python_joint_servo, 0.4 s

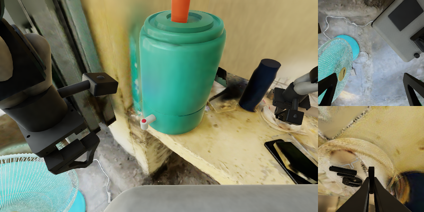R joints -71 61 -79 -71 -50 -49 -33, 470 -396 57, 13 -7 -99, 41 91 -1, 6. L joints -134 88 -104 -139 83 82 -23, 217 215 250, 8 -1 -100, -70 -72 -5, 89. Torso joints 320. Base. Camera 64 59 500, 71 0 -71, 0 -100 0
right.servo_j([-1.246, 1.066, -1.385, -1.234, -0.867, -0.860, -0.568])
right.gripper.move(0.006)
left.servo_j([-2.340, 1.529, -1.814, -2.426, 1.440, 1.424, -0.406])
left.gripper.move(0.089)
torso.move(0.320)
base.move(0.000, 0.000, 0.000)

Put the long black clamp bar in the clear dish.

right.servo_j([-1.216, 1.023, -1.333, -1.138, -0.925, -0.911, -0.525])
right.gripper.move(0.000)
